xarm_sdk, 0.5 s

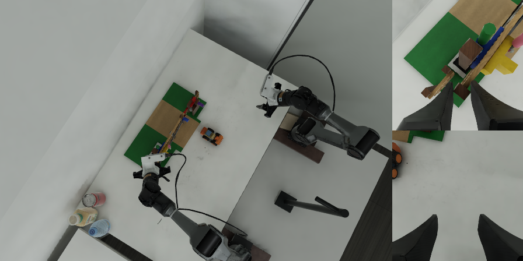R 223 -299 159, 47 7 -88, 15 -99 0, 46. L 482 151 137, 31 -39 -86, -78 -62 0, 20. Camera 291 131 1440, 8 -14 -99, -86 -50 0
right.set_servo_cartesian([223.4, -299.4, 159.3, 179.9, -28.5, 8.7])
right.set_gripper_position(444)
left.set_servo_cartesian([482.0, 151.2, 136.8, -179.9, -30.1, -51.4])
left.set_gripper_position(188)

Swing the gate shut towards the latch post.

right.set_servo_cartesian([223.2, -299.1, 159.1, 179.9, -28.4, 8.7])
right.set_gripper_position(445)
left.set_servo_cartesian([483.9, 145.3, 136.9, -179.4, -29.9, -51.0])
left.set_gripper_position(172)
